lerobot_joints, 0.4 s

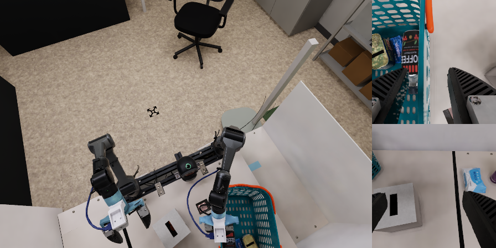R joints 1 41 -68 1 70 0, 210 -274 491, 78 4 -62, 4 -100 -1, 93. L joints -43 97 -86 18 56 -21, 366 35 335, 51 -12 -85, -43 -89 -13, 47. Camera 247 -72 1352, -38 18 -91, 43 90 0
{"right_j1.pos": 1.4, "right_j2.pos": 40.8, "right_j3.pos": -68.4, "right_j4.pos": 0.7, "right_j5.pos": 70.1, "right_j6.pos": 0.2, "right_grip.pos": 100, "left_j1.pos": -43.1, "left_j2.pos": 97.1, "left_j3.pos": -85.6, "left_j4.pos": 17.9, "left_j5.pos": 55.9, "left_j6.pos": -21.4, "left_grip.pos": 50}

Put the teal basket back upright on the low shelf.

{"right_j1.pos": 1.4, "right_j2.pos": 40.8, "right_j3.pos": -68.4, "right_j4.pos": 0.7, "right_j5.pos": 70.1, "right_j6.pos": 0.2, "right_grip.pos": 100, "left_j1.pos": -42.0, "left_j2.pos": 99.2, "left_j3.pos": -83.9, "left_j4.pos": 18.4, "left_j5.pos": 52.7, "left_j6.pos": -22.5, "left_grip.pos": 52}
